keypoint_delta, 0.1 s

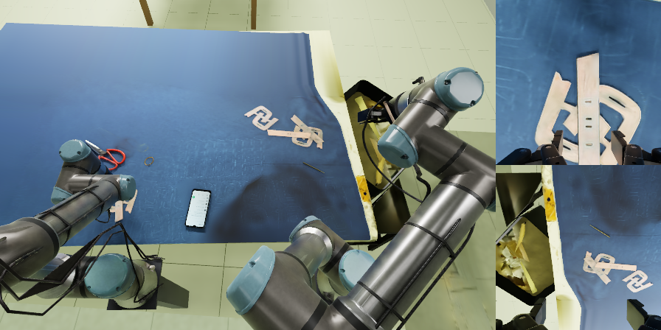R 365 640 499, -2 89 46, -100 -2 -1, 88. L -516 1018 442, 0 100 -1, -98 0 -20, 57. Camera 1059, 0 87 49, 100 0 0

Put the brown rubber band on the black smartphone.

L554503615503499526496499475
